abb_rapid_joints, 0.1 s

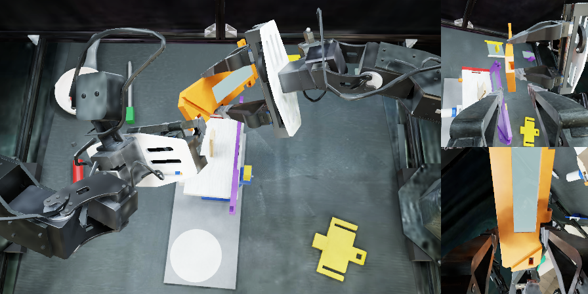R joints -18 -13 17 14 29 113, 109 -2 334, 13 83 -54, -69 -31 -65, 48. L joints -19 2 -6 57 82 -118, 41 30 363, 73 -44 -53, -13 -84 53, 29. Camera -173 -23 868, 35 2 -94, 2 -100 -1
T_ROB_R: MoveAbsJ [-17.8,-13.1,16.5,14.0,29.0,113.1], vmax, fine, tool0;
T_ROB_R: g_MoveTo 47.9;
T_ROB_L: MoveAbsJ [-18.7,1.5,-5.9,57.0,81.6,-117.9], vmax, fine, tool0;
T_ROB_L: g_MoveTo 29.0;

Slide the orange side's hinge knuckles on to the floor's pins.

T_ROB_R: MoveAbsJ [-18.1,-13.2,16.4,14.5,28.8,112.6], vmax, fine, tool0;
T_ROB_R: g_MoveTo 2.9;
T_ROB_L: g_MoveTo 28.7;
